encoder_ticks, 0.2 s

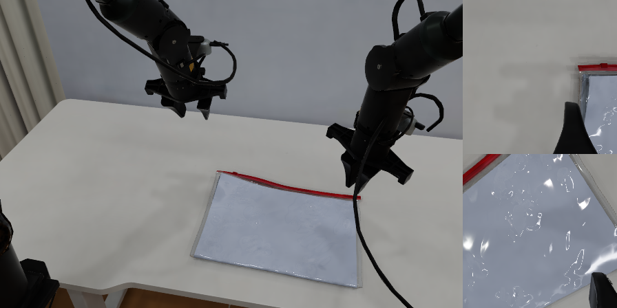R joints 28 110 -60 1 38 64, 311 -143 170, 9 5 -99, -58 -81 -9, 10. L joints -24 106 -63 24 25 -44, 406 166 215, 43 -4 -90, -1 -100 4, 38. Camera -227 -35 635, 77 15 -62, 20 -98 0
2363,3297,1367,2058,2478,2771,10,1778,3259,1327,2321,2334,1550,38

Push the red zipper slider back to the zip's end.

2390,3398,1309,2059,2489,2844,10,1746,3352,1270,2352,2331,1490,33
